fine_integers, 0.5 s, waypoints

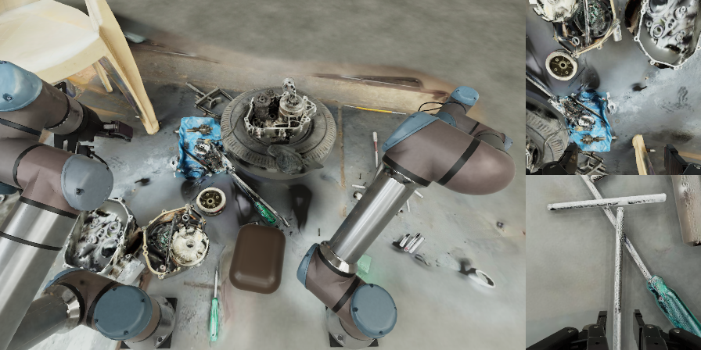R 618 -699 68, 1 -1 -100, 66 76 0, 29. L 373 356 428, 46 -2 -89, 1 100 -1, 88. Camera -112 -13 980, 56 -2 -83, -1 -100 2
61750,-69873,6794,10969,29358,-84,2899,37273,35552,42813,125,26609,-205,8759

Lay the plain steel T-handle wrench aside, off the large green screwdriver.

61286,-69630,2920,10997,29419,12,2984,37273,35553,42816,125,26608,-205,8760
